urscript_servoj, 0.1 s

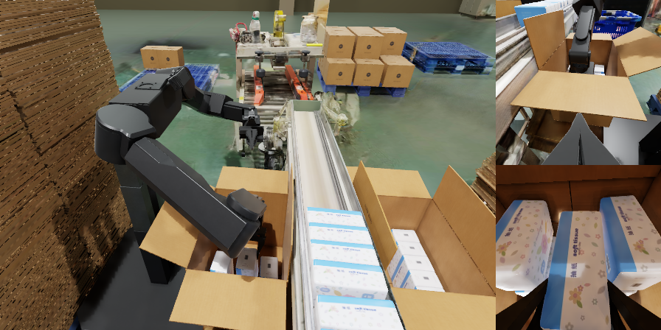R joints -70 29 120 -99 -61 2 85, 321 -189 158, -3 -48 -88, 100 -6 0, 56. L joints 9 -56 -20 107 59 -58 -19, 296 171 360, 13 -96 -26, -99 -13 0, 0. Camera 386 -788 933, -9 82 -56, 99 11 0
servoj([-1.2199, 0.4976, 2.0874, -1.7222, -1.0595, 0.0366, 1.4837]) # right
rq_move(112) # right
servoj([0.1568, -0.9743, -0.3474, 1.8650, 1.0220, -1.0056, -0.3268]) # left
rq_move(255) # left

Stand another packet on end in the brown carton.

servoj([-1.1766, 0.4807, 2.1121, -1.6661, -1.0438, 0.0474, 1.4571]) # right
rq_move(215) # right
